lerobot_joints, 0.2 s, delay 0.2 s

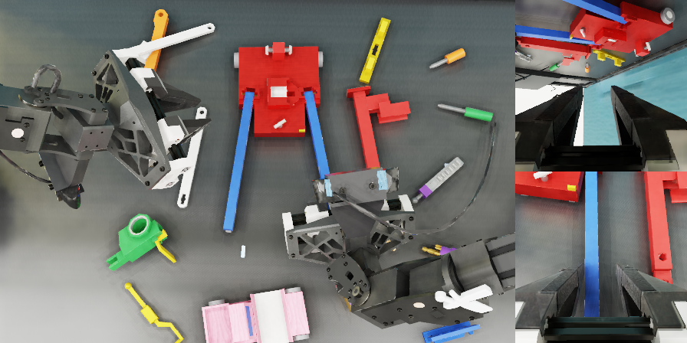R joints 24 21 30 -56 67 134, 40 -95 37, 76 12 -64, 18 -98 3, 28. L joints 7 -9 46 55 18 111, 100 80 140, 34 -62 -71, 87 49 -1, 23. Camera -149 -10 780, 27 2 -96, 3 -100 -1
{"right_j1.pos": 23.8, "right_j2.pos": 20.7, "right_j3.pos": 29.5, "right_j4.pos": -55.9, "right_j5.pos": 66.9, "right_j6.pos": 134.1, "right_grip.pos": 49, "left_j1.pos": 7.5, "left_j2.pos": -9.3, "left_j3.pos": 46.2, "left_j4.pos": 55.4, "left_j5.pos": 17.7, "left_j6.pos": 111.2, "left_grip.pos": 41}

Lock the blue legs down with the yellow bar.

{"right_j1.pos": 14.4, "right_j2.pos": 14.6, "right_j3.pos": 24.1, "right_j4.pos": -42.3, "right_j5.pos": 67.4, "right_j6.pos": 120.6, "right_grip.pos": 51, "left_j1.pos": 7.5, "left_j2.pos": -9.3, "left_j3.pos": 46.2, "left_j4.pos": 55.4, "left_j5.pos": 17.7, "left_j6.pos": 111.2, "left_grip.pos": 42}
